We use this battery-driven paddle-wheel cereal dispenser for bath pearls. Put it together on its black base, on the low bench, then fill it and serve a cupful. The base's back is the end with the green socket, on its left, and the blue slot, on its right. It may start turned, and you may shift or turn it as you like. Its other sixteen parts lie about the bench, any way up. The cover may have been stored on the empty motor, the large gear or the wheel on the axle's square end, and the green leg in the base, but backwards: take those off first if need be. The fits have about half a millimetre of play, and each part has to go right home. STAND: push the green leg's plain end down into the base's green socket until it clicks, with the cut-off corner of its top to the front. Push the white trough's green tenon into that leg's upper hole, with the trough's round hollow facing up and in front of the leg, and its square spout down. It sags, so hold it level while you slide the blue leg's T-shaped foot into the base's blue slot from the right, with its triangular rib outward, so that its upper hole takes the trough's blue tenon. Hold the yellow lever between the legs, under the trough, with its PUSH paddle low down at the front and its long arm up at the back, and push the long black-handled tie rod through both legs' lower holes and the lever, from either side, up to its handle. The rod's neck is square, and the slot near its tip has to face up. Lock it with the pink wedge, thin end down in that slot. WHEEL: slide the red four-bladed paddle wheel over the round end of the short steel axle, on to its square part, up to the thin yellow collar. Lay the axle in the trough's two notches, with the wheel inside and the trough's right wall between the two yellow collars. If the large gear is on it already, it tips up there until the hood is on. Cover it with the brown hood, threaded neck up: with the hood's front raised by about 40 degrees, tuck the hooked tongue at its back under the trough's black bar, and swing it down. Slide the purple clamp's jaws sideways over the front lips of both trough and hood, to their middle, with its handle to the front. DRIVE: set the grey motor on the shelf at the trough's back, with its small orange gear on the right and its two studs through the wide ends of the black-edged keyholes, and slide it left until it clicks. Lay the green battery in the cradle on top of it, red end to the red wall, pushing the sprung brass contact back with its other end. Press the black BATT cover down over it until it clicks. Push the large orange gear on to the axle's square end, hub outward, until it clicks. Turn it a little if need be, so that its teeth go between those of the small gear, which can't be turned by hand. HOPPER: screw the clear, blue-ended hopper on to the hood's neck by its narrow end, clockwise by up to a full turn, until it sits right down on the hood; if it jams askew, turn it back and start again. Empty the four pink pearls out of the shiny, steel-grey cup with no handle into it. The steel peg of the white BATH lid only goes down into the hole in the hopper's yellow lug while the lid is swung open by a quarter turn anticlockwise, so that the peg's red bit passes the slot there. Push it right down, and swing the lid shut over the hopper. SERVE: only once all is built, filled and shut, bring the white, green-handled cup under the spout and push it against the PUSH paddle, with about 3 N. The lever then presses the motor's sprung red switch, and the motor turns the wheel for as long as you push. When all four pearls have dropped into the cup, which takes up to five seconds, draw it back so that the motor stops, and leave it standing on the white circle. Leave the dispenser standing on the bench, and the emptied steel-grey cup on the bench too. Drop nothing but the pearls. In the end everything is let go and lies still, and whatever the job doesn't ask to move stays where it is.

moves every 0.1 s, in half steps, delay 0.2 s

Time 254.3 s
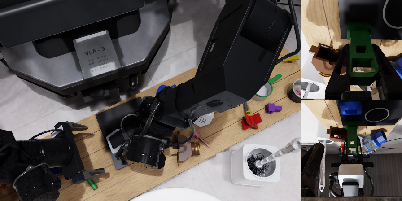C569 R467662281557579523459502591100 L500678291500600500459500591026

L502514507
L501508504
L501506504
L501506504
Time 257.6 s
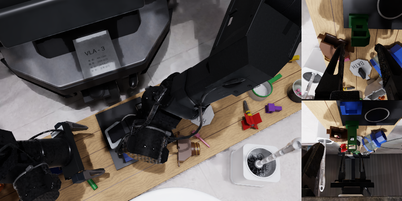C569 R467662281557579523459502591100 L500666291497600498458501591040

L496502505
L497500503
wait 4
L526504505502512501506
L552508508504522501506
L591514518504532501512
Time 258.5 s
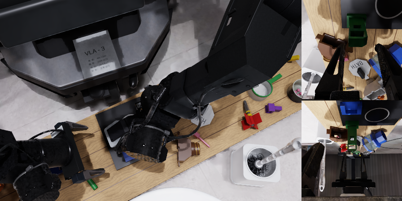C569 R467662281557579523459502591100 L500666293497600499461500592041

L613514522503538503509
L617514542504540501513
L610516554501540503509
L594516574501540503513
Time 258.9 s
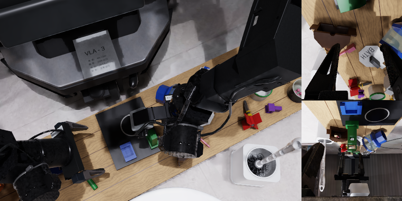C569 R467662281557579523459502591100 L515669297494600503488496599055

L588514587501538503509
L572514600501538503505
L564514606499534502500
L556512611499532504500
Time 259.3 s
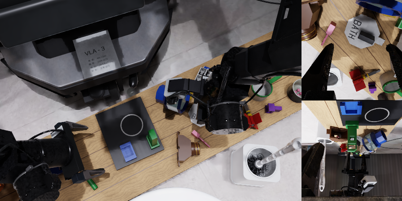C569 R467662281557579523459502591100 L532673311492600505519497598070

L552512614499532502500
L535516585502520501500
L518518551503506499500
L509516512
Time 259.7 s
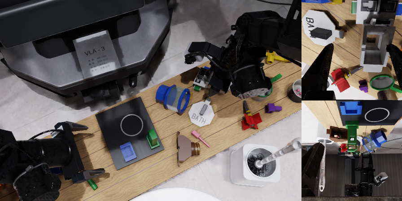C569 R467662281557579523459502591100 L541675330491599504543500590070

L506512500
L506506496
L506504496
L505502498
